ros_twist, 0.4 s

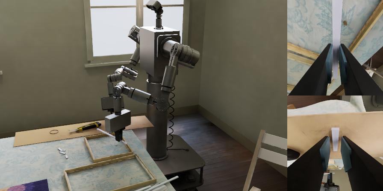R 345 34 26, 3 51 -86, -100 7 0, 19. L 417 420 78, 0 0 -100, -89 -45 0, 9. Base. Camera 778 1835 864, -32 -88 -34, -94 34 0

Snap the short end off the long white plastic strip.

right_twist: {linear: {x: -0.007, y: -0.036, z: 0.055}, angular: {x: 0.00, y: 0.00, z: 0.01}}
right_gripper: {position: 0.030}
left_twist: {linear: {x: 0.005, y: 0.000, z: -0.106}, angular: {x: -0.02, y: 0.02, z: 0.00}}
left_gripper: {position: 0.000}
cmd_vel: {linear: {x: 0.000, y: 0.000}, angular: {z: 0.000}}
